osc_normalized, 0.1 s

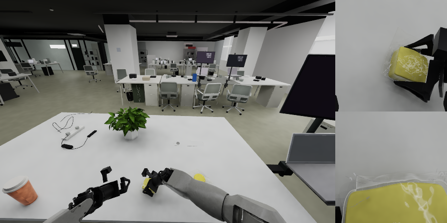R 625 186 27, 19 66 -73, 96 -29 -1, 89. L 530 298 188, 72 -29 -63, 2 -90 44, 90. Base. Camera 147 59 821, 89 0 -45, 0 -100 1

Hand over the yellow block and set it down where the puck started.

[0.002, -0.004, 0.003, 0.000, 0.000, 0.000, -0.06, 0.000, 0.000, 0.000, 0.000, 0.000, 0.000, -0.98, 0.000, 0.000, 0.000]
